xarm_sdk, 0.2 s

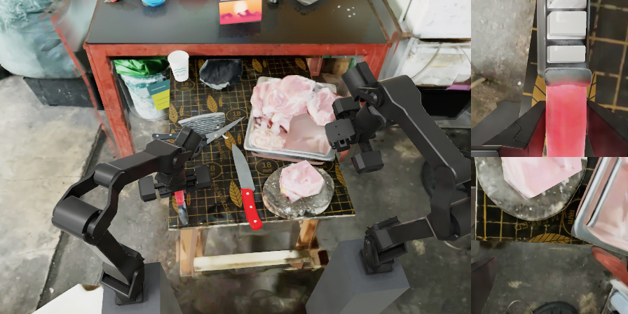R 225 -254 213, 24 6 -97, 96 11 24, 85. L 247 183 48, 24 3 -97, 13 -99 0, 21. Camera -313 87 941, 59 -7 -80, -12 -99 0
right.set_servo_cartesian([225.0, -253.9, 213.3, 165.8, -1.7, 97.0])
right.set_gripper_position(840)
left.set_servo_cartesian([247.5, 182.7, 47.6, 180.0, -13.9, 7.7])
left.set_gripper_position(205)

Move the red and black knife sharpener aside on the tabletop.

right.set_gripper_position(839)
left.set_servo_cartesian([247.5, 182.3, 46.5, 180.0, -13.9, 7.7])
left.set_gripper_position(432)
